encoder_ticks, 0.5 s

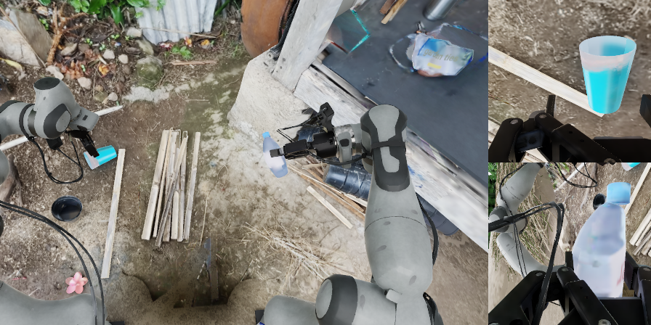R joints -19 -14 -4 -123 61 77 137, 434 -230 487, -2 93 -36, 31 -34 -89, 49. L joints -126 -53 120 -91 40 112 48, 666 374 129, -6 -13 -99, 88 47 -11, 84. Camera 5 11 1241, 47 -17 -87, -8 -98 15
1835,1888,2002,651,2742,2919,3606,49,611,1450,3408,1015,2509,3323,2594,84

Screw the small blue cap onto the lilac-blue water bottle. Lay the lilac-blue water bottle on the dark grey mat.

1762,1908,1926,796,2647,2909,3713,8,598,1459,3433,981,2594,3387,2492,87
